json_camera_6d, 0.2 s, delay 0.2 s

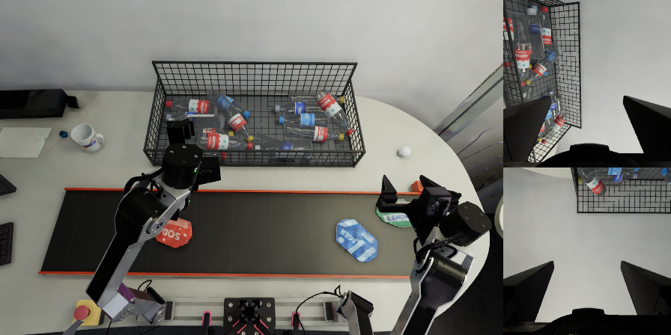R 361 29 684, 0 -69 73, -100 0 0, 88. L -137 -64 644, 0 -63 77, 0 -77 -63, 88. Camera 1048, 1 -45 -90
{"right": {"position": [0.361, 0.029, 0.684], "rotation": [-0.004, 0.726, 0.687, -1.000, -0.002, -0.004], "gripper": 0.088}, "left": {"position": [-0.137, -0.064, 0.644], "rotation": [-1.000, -0.005, -0.001, 0.005, -0.774, -0.634], "gripper": 0.088}}

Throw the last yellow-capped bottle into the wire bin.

{"right": {"position": [0.361, 0.029, 0.684], "rotation": [-0.004, 0.727, 0.687, -1.000, -0.002, -0.004], "gripper": 0.089}, "left": {"position": [-0.138, -0.049, 0.637], "rotation": [-1.000, -0.002, 0.003, 0.000, -0.774, -0.634], "gripper": 0.089}}
